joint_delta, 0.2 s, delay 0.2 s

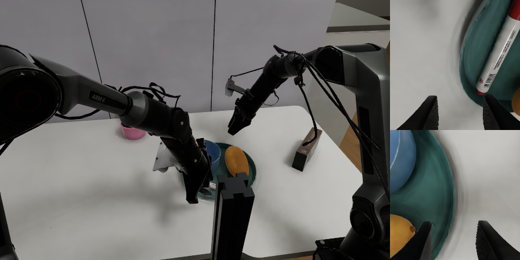R joints 4 126 -92 34 62 -84, 426 -162 77, -2 51 -86, 94 -28 -19, 33. L joints -51 109 -60 -21 29 -108, 207 -38 81, 6 -38 -92, 94 -28 18, 32. Camera -194 54 563, 79 -12 -61, -15 -99 0

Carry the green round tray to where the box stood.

R514520509511469491499 L490536496487462511501
